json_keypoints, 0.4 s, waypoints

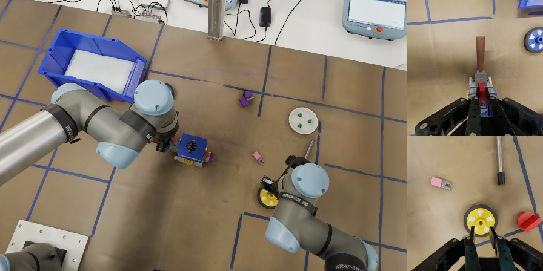R 389 -334 83, 0 0 -100, -36 -93 0, 32. L 477 33 174, 2 1 -100, 100 -7 2, 11. Camera 256 -122 972, 30 7 -95, 22 -98 0
{"right": {"points": [389.3, -333.9, 202.6, 398.1, -309.6, 82.6, 379.5, -357.8, 82.6]}, "left": {"points": [474.3, 32.6, 294.3, 492.7, 32.4, 174.7, 461.5, 34.6, 174.0]}}

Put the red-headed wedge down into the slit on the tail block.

{"right": {"points": [389.5, -334.2, 201.9, 398.3, -309.3, 82.0, 379.7, -357.9, 81.8]}, "left": {"points": [479.1, 33.0, 290.6, 491.2, 33.5, 170.8, 471.1, 34.8, 170.4]}}
